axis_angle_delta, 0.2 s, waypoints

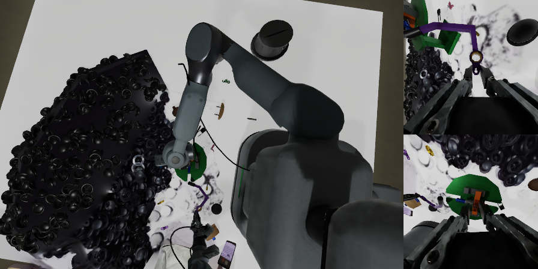R 324 -59 228, -3 8 -100, 32 -94 -9, 23. L 226 210 96, 19 -60 -77, -63 53 -57, 17. Camera 246 -89 1187, 2 -12 -99, -99 -16 0

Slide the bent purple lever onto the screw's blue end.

right position: 0.1 0.1 0.4; rotation: 0.50 0.20 0.84 2.5; gripper: 2.3
left position: 0.3 -1.1 0.8; rotation: -0.02 -0.58 -0.81 9.2; gripper: 0.0
